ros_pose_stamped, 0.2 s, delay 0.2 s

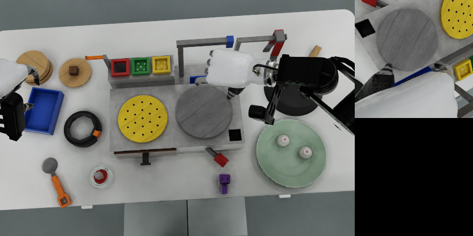R 448 -82 137, 1 26 -97, 38 89 25, 72, tips 0 106 197, 5 191 207, -15 120 159, -37 126 154, -58 132 150. L 430 315 216, 4 -19 -98, 96 -26 9, 42, tips 5 98 200, 7 173 213, 18 115 159, 40 119 155, 62 123 151. Camera 150 -4 866, 30 1 -95, -5 -100 -3
right_pose: {position: {x: 0.4478, y: -0.0818, z: 0.1373}, orientation: {x: -0.194, y: -0.972, z: -0.130, w: 0.020}}
right_gripper: {position: 0.0719}
right_thumb: {thumb_x: -0.0002, thumb_y: 0.1058, thumb_z: 0.1968}
right_index: {index_x: 0.0045, index_y: 0.1914, index_z: 0.2067}
right_middle: {middle_x: -0.0154, middle_y: 0.1204, middle_z: 0.1593}
right_ring: {ring_x: -0.0370, ring_y: 0.1261, ring_z: 0.1543}
right_little: {little_x: -0.0584, little_y: 0.1322, little_z: 0.1503}
left_pose: {position: {x: 0.4295, y: 0.3147, z: 0.2163}, orientation: {x: 0.794, y: 0.601, z: -0.044, w: 0.087}}
left_gripper: {position: 0.0420}
left_thumb: {thumb_x: 0.0049, thumb_y: 0.0983, thumb_z: 0.1997}
left_index: {index_x: 0.0065, index_y: 0.1733, index_z: 0.2126}
left_middle: {middle_x: 0.0183, middle_y: 0.1147, middle_z: 0.1592}
left_ring: {ring_x: 0.0405, ring_y: 0.1193, ring_z: 0.1552}
left_little: {little_x: 0.0623, little_y: 0.1231, little_z: 0.1510}

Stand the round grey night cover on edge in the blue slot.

right_pose: {position: {x: 0.4559, y: -0.0786, z: 0.1262}, orientation: {x: -0.167, y: -0.982, z: -0.088, w: -0.013}}
right_gripper: {position: 0.0689}
right_thumb: {thumb_x: -0.0002, thumb_y: 0.1057, thumb_z: 0.1968}
left_pose: {position: {x: 0.4295, y: 0.3147, z: 0.2164}, orientation: {x: 0.794, y: 0.600, z: -0.043, w: 0.088}}
left_gripper: {position: 0.0395}
left_thumb: {thumb_x: 0.0049, thumb_y: 0.0975, thumb_z: 0.1996}
left_index: {index_x: 0.0065, index_y: 0.1742, index_z: 0.2125}
